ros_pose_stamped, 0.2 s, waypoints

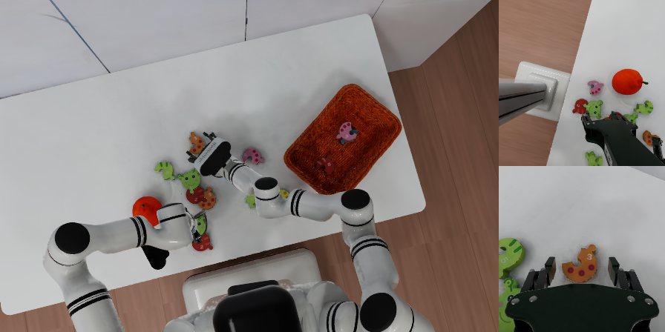R 463 52 50, 58 43 -70, 60 -80 0, 62. L 254 116 73, 0 0 -100, 97 26 0, 63. Camera 198 -24 1417, 13 -3 -99, -22 -97 0
right_pose: {position: {x: 0.4626, y: 0.0523, z: 0.0504}, orientation: {x: -0.874, y: -0.289, z: -0.371, w: 0.121}}
right_gripper: {position: 0.0618}
left_pose: {position: {x: 0.2545, y: 0.1159, z: 0.0727}, orientation: {x: -0.608, y: -0.794, z: -0.002, w: 0.001}}
left_gripper: {position: 0.0627}

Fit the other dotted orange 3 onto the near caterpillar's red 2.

right_pose: {position: {x: 0.4656, y: 0.0551, z: 0.0405}, orientation: {x: -0.876, y: -0.290, z: -0.369, w: 0.116}}
right_gripper: {position: 0.0632}
left_pose: {position: {x: 0.2545, y: 0.1158, z: 0.0728}, orientation: {x: -0.608, y: -0.794, z: -0.002, w: 0.001}}
left_gripper: {position: 0.0629}
